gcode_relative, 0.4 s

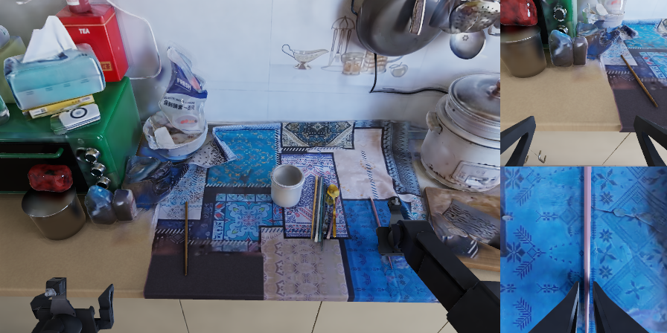R 557 -379 17, 39 1 -92, 1 -100 0, 14. L 369 322 126, 93 -1 -35, 0 -100 2, 100. Camera -2 -21 872, 70 1 -71, 1 -100 1

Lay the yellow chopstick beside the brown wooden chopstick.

T1 G91 G1 X10.0 Y9.6 Z27.9 A-0.9 B1.3 C4.1 S0.0
T2 G91 G1 X0.0 Y0.0 Z0.0 A0.0 B0.0 C0.0 S99.3
